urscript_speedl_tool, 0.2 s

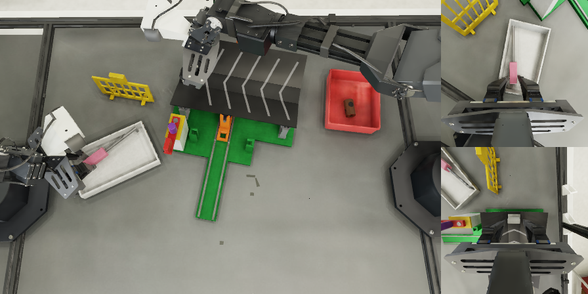R -64 700 398, -31 95 6, 19 0 98, 49. L -291 754 204, 37 89 26, 61 -2 -79, 29. Camera 780, 0 95 30, 100 0 0

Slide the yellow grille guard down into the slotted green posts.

speedl(in_tool([-0.085, -0.029, -0.112, -0.02, 0.01, 0.01]), a=5) # right
rq_move(48) # right
speedl(in_tool([0.008, -0.005, -0.023, 0.01, -0.02, 0.00]), a=5) # left
rq_move(132) # left
